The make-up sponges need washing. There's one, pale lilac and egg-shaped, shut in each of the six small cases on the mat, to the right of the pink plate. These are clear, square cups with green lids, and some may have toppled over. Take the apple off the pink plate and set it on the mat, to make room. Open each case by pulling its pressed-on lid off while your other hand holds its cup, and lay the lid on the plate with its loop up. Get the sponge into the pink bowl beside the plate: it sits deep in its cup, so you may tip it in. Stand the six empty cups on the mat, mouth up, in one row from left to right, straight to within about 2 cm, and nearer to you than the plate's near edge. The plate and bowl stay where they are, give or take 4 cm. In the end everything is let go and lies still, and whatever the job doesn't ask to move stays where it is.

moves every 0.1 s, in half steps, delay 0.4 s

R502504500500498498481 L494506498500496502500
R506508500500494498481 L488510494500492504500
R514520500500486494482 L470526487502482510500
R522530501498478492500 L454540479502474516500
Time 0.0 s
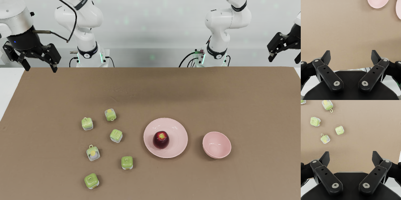C553 R412626371500600501400500507088e406581487 L613621382499600502400499506088e609581496

R532542499496470486500 L437554468503466522500
R538552499494464484500 L427564464505460524500
R530542503496470486500 L439552471506466520500
R532542507494468486500 L437554470508466520500
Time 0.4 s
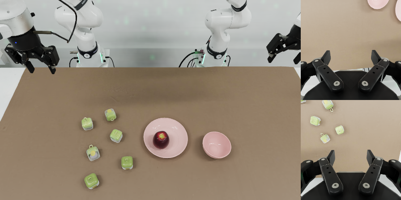C553 R412627371501600502400500504069e406581486 L612622382497600502400497502088e609581496

R536542509492466484500 L433552470507464522500
R532534511492472486500 L443542475506468520500
R532538515492470486500 L439546473508466520500
R536538517490466486500 L433550470509464522500
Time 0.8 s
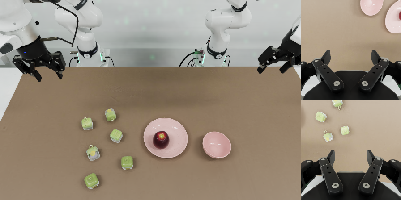C553 R416634370506600502401506489069e406581486 L604630378487599503402487485088e609582493

R532530519490470486500 L441542475510470520500
R534534519490470486500 L435548472512468520500
R536538519488466484500 L431552470513464522500
R530530519488472486500 L441542475512470518500
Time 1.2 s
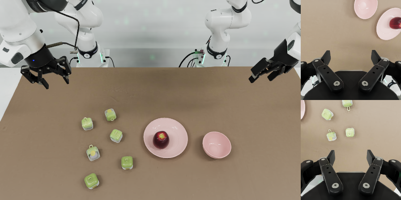C553 R421640369512599502404512474069e406581487 L596637374477597504407479469088e609583490

R530534519488470486500 L437548472514468520500
R534536519486468486500 L433550470515464522500
R530528517488472488500 L441542473512470518500
R532532517486470486500 L437548472516468520500
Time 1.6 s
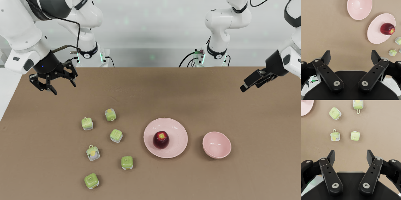C553 R426647369518598501410517459069e406581487 L588644370467594505416473453088e609584487

R534536517486468486500 L431550470517466522500
R530528517486474486500 L441540475516472518500
R530534517486472486500 L437546470518470520500
R534536515484468486500 L433550468519468522500
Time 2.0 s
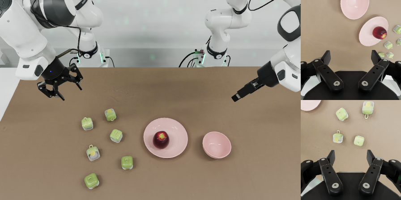C553 R430653369524597501418520446069e407581488 L581651367458591505427469439088e609585483

R528528515486474488500 L441540473518472518500
R532532515484472488500 L437548470522470521500
R536536513482470486500 L431550468524468521500
R530530511484474486500 L441540471520472518500
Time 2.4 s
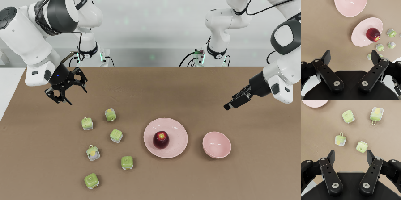C553 R434659369530595500428522434069e407581488 L573658363449586506439469427088e609587479

R532536511484472486500 L437546468522472519500
R534540509482470486500 L433548466525470523500
R528532507484474488500 L443538471522474519500
R532540505482474488500 L439544467524474521500
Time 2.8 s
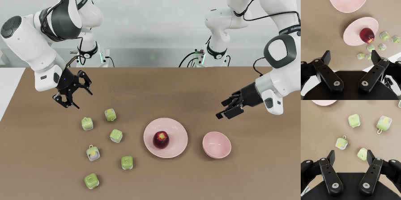C553 R439665369535594499440522423069e407581488 L565665360441580506453472416088e609589474

R536544501480470486500 L433546462526472521500
R530538499484476488500 L441534465522476519500
R532542499482474488500 L435540460526476519500
R534546497480472486500 L429544458528476521500
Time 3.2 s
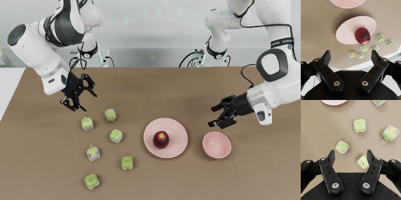C553 R443670370541591498453520414069e407581488 L557673357433574507466478408088e608593468

R530538497482476488500 L439536461524478519500
R530540499482476488500 L431542462520482516500
R530538499482476490500 L427544466518484514500
R530536499482478490500 L427540470516486512500
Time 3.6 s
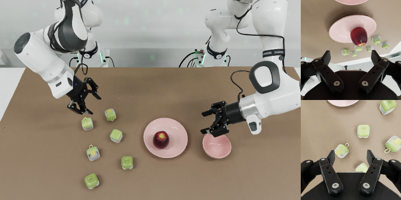C553 R447676371546589498466515407069e408581486 L550679354426567507479487403088e608597463

R526532499484480490500 L429536476512490510500
R520526498486484492500 L437530478508492508500
R516520498488488492500 L446522481506494506500
R514514496490492494500 L454516481504494506500
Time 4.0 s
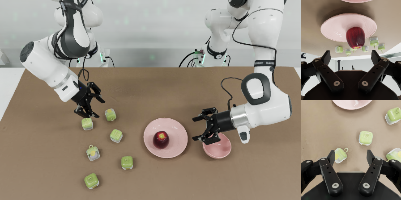C553 R451682370551586497478510403069e408582484 L541687351421561507487495401088e606601457

R512512498490494494500 L462512483504494504500
R510508498492494496500 L468508483504494504500
R510508498492494496500 L470506483502494504500
R508508498492496496500 L470506483502494504500
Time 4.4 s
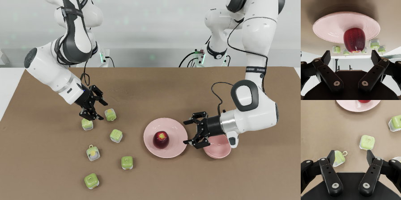C553 R454686370554584497487505401069e408582482 L534692351420559508489499401088e604605454

R510508498492496496500 L468506485502496504500
R508510498494496496500 L468508487502496504500
R508508498494498496500 L472506485502496504500
R506506498496498496500 L478502483502496504500
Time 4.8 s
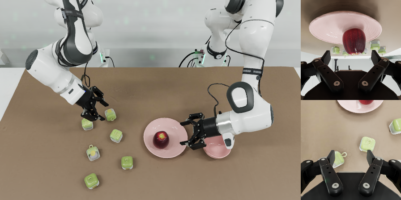C553 R455687370555583497490503401069e408583481 L531694351420559508490500400088e603606453

R504504498 L482498484502496504500
R504502498 L484496484502496504500
R504500498 L484496484502496504500
R504500498 L484496486502496504500
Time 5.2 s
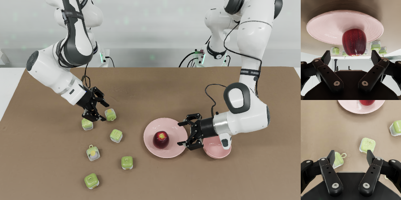C553 R456688370556583497491502400069e408583481 L529696351420559508490500401088e603607453

L486498488
L488498490
L490498490
L490498490
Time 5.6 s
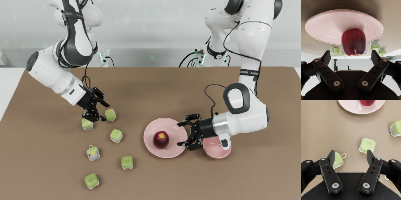C553 R456688370557582497492502400069e409583481 L528696350419559508490500400088e602607452

L490500492
L492500492
L492500494
L494498494
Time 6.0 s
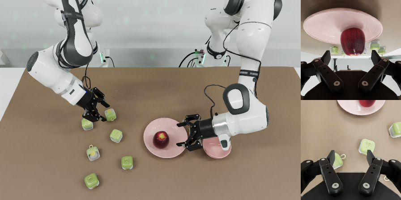C553 R456688370557582496492501400069e409583481 L528696350419558508491500400088e602607452

L494498494
L494498494
L494500494
L494500494
L494500496
L496500496
L496500496
L496500496
L496500496
L496500496
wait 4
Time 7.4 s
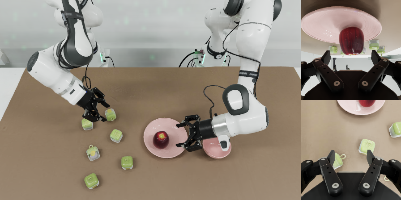C553 R456688370557582496492501400069e409583481 L527695349419558507492500400088e602608451

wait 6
R502502496500504502500 L492506502
R504504494500506504500 L486512502
R506510484502516508500 L468526503
R511518476504526510500 L454538503
R515526470506532514500 L444544505
R515530468506532514500 L444542503
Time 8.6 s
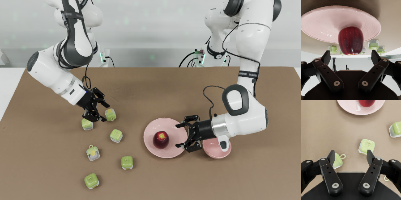C553 R456688370557582496492500400069e409583481 L526696349418557507492500400088e602609451

R515532470506530514500 L452536501
R511528476506522512500 L470522497
R506526480506518510500 L478516497
R506522480504516510500 L482512498
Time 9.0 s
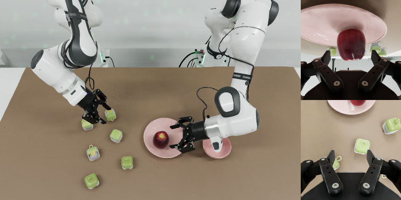C553 R457689366554583489480500402069e409583480 L520701350419558507492501400088e599611450

R504520480504516510500 L482510498
R506518480504514508500 L482512500
R508518482504512508500 L482512500
R506516484502510508500 L486508498
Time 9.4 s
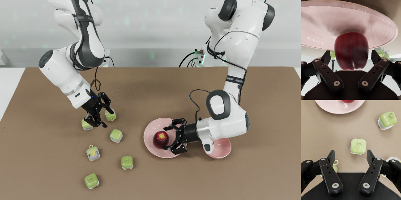C553 R459691364549586485469501405069e410584479 L514705350419558507492501400088e597613448

R506516482502510508500 L486508498
R508516482502510508500 L486508498
R508516484502508506500 L488506498
R506514486502506506500 L492504498
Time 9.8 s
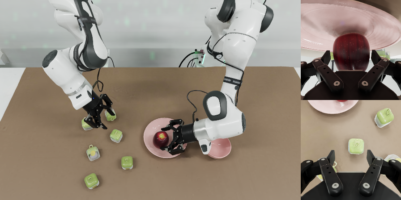C553 R459692362547587482463501407069e411584478 L511707350419558507492501400088e596615447

R504514488502504504500 L496502498
R502512488502504504500
R504510490
R504510490
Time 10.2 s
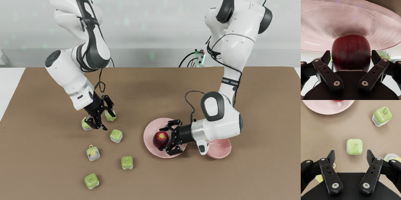C553 R460693361545587481460500408069e411584478 L510708350419558507492501400088e595615447

R504510490
R504510490
R504510490
R504508490
R502506490
R500502490
R498500492
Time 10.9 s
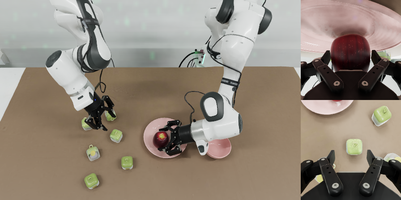C553 R460694361544587480459501409069e412584477 L509708350419558507492501400088e595616447

R498498494
R498498494
R500498496
hold
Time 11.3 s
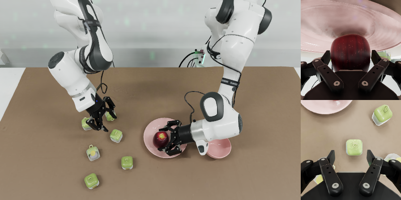C553 R461695360543588481458501409069e412585476 L509708350419558507492501400088e595616447

hold
hold
hold
hold
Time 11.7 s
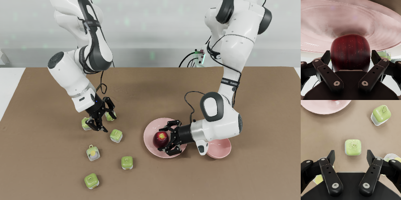C553 R460695360543588480458500409069e412585476 L509708350419558507492500400088e595616447

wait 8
L500500500500500500460
L500500500500500500460
L500500500500500500460
L500500502500500500460
L500500502500500500460
L500500502500500500460
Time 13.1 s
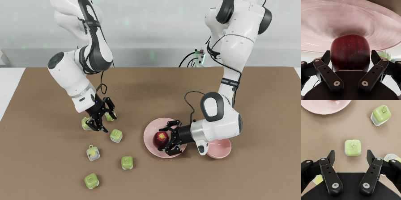C553 R461695360543588480458500409069e412585476 L509708350418557507492500400081e595616447

hold
hold
hold
hold
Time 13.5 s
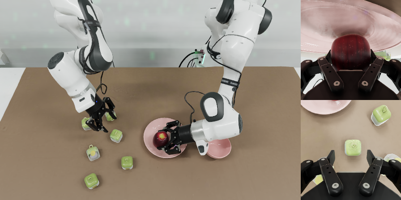C553 R461695360543588481458500409069e412585476 L509708350418557507492500400076e595616447

L500486500
L500474500
L500446508
L498420516
L495408542
L494404568
L498422578
L500446596506498496490
L501466606506496496490
L499480616504496496490
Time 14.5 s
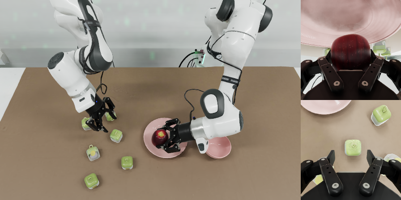C553 R461695360543588481458500409069e412585476 L507702350418557506491498400076e595613449

L504486596
L504486598
L506484600
L501484608
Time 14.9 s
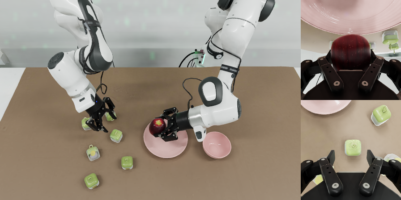C553 R461695360543588481458500409069e412585476 L505695360417556507491500400076e596605455

L504482592
L504482596498498494490
L502482598
L499482608
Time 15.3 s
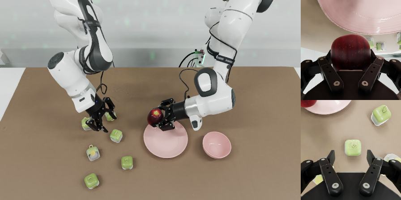C553 R461695360543588481458500409069e412585476 L502696374417555508491501400076e596598463

L502482592
L504482596
L504480596
L501482604
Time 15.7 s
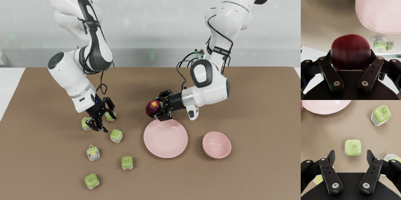C553 R461695360543588481458500409069e412585476 L501696384417556508492501400076e596594469

L502482588
R502502498 L502482592
R506504494 L502482596
R510508492 L499482604
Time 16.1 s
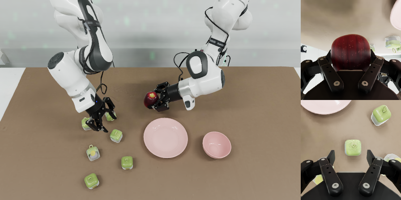C553 R461695360543588481458500409069e412585476 L498696397417556508492502400076e595590476

R510508492 L504482586
R516520486 L506490586
R520530480 L506498586
R521532478 L506500574
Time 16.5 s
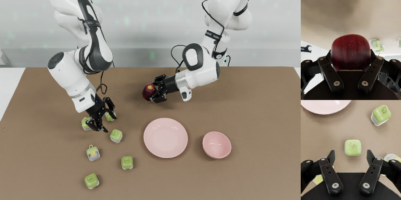C553 R461695360543588481458500409069e412585476 L496697409418556508492502400076e595586483

R523542475 L506514566
R521546474 L509520550
R521546474 L509522540
R519536478 L507514528
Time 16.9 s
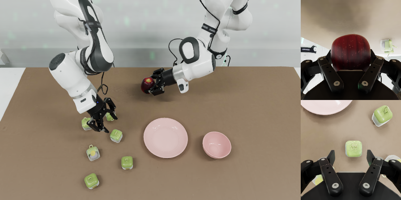C553 R462696360543588481458501409069e413586475 L494698420418557508492502400076e594584489

R514530480 L506514520
R512524484 L502512514
R508522486 L502514512
R508520488 L500518512
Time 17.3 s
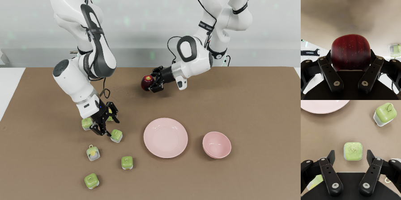C553 R464701358543589482458502409069e413588471 L494703427418557507492501400076e594584491

R508520488 L498520512
R508518488 L498516510
R508518488 L498514508
R508518488 L498514508
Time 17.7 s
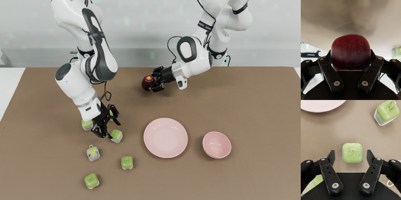C553 R464704357542589482458502409069e414589468 L495705429418557506492500400076e593584491

R508516488 L496512506
R510514488 L496508506
R510510488 L496502506
R510508488 L496500504
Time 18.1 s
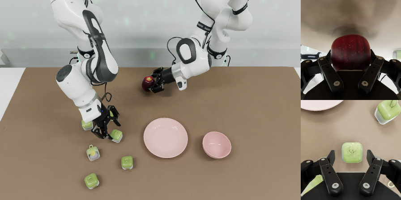C553 R464706357542589482458502409069e414589467 L495708430418557507492501400076e593584489

R508508488 L496500504
R508508488 L496500504
R508508490 L496500504
R506506492 L496500504
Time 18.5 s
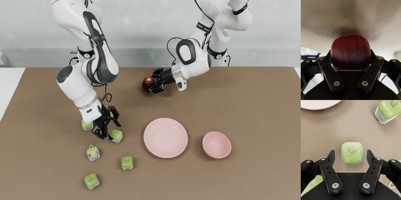C553 R464707357542589482458502409069e414590467 L495709431418557506492501400076e592585489

R506504492 L496500504
R504504494 L498500504
R502502494 L498500504
R502502494
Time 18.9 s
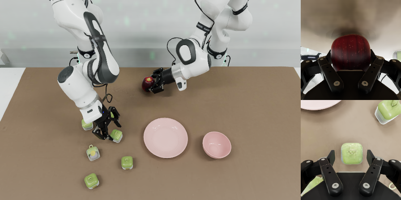C553 R465708357542589482458501409069e414590466 L495709431418557506493500400076e592585489

R502502496
R502502496 L504498496
R502502496 L504498496
R502502496 L504498496
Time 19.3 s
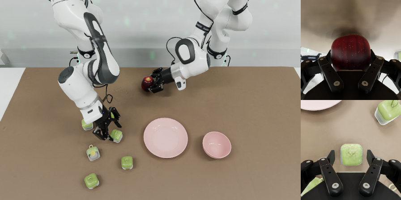C553 R465708356542589481458501409069e414590466 L494710431419558506492500400076e592585489

R502502496 L504498496
R502502496 L504498496
L504498496
L504498496
L504498496
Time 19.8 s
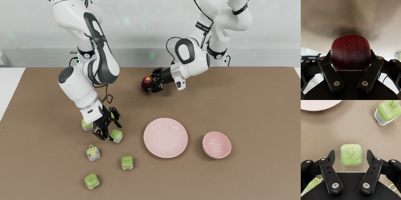C553 R465708356542589481458501409069e415590466 L494710432419558506492500400076e592585489

L504498496
L504498496
L504498496
L504498496
L504498496
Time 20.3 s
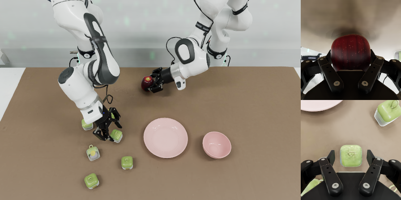C553 R466708356543588481458500409069e415591466 L494710432419558506492500400076e592585489

L504498496
R500500500500500500460 L504498496500500500514
R500500500500500500460 L504498496500500500513
R500500500500500500460 L504498496500500500513
R500500500500500500471 L504498496500500500508
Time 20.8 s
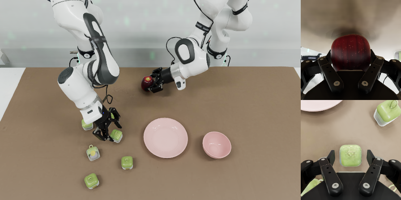C553 R465708356543588480458500409069e414591466 L494710432419558506492500400076e592585489

R500500502500500500475 L504498498
R500500502500500500475
R500500502500500502475
hold
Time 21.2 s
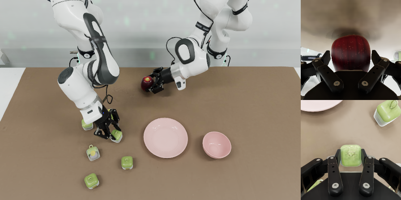C553 R465708356543588480458500409045e414591466 L494710431419558506492500400088e592585489

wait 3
R500490502 L506492502
R500478502 L510484500
R504450504 L522464501
R508422508500498502490 L534444501
R523396527502496502490 L554422495502502500500
R535376543 L570410494
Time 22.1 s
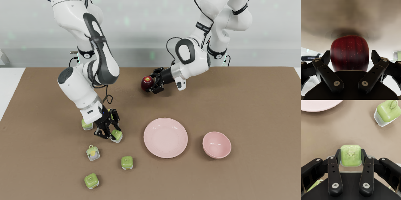C553 R466708355543588480458500409045e414590466 L495710431419558506493500400088e592585489

R549388561504494502490 L578416484502502500500
R556408575504494502490 L577432478502504502500
R554434577506494502490 L567450478
R552462583506494504490 L559472465504506502500
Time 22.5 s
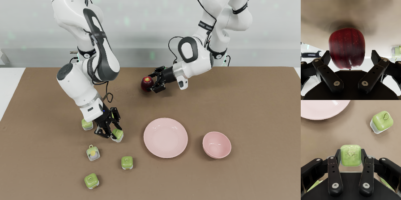C553 R468700354544588480460499408045e414589468 L497704429418556507492500400088e594583493

R550478589506494506490 L553484455506506504500
R550486593504492506490 L547488443506508506500
R552486595504492506490 L544494431506508506500
R550484595502494506490 L538502421506508508500
